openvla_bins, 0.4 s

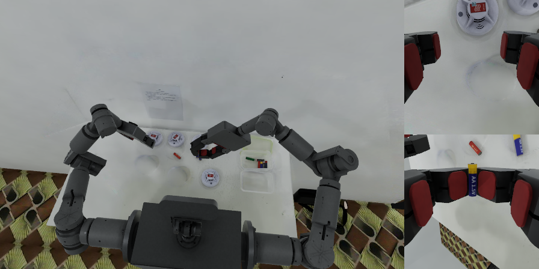R -28 98 1257, -65 38 66, 76 36 54, 2. L -329 33 1357, 13 28 95, 89 39 -24, 106. Camera 1271, 1 -53 -85

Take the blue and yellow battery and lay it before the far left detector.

128 128 127 128 129 128 0 128 128 128 128 128 128 255
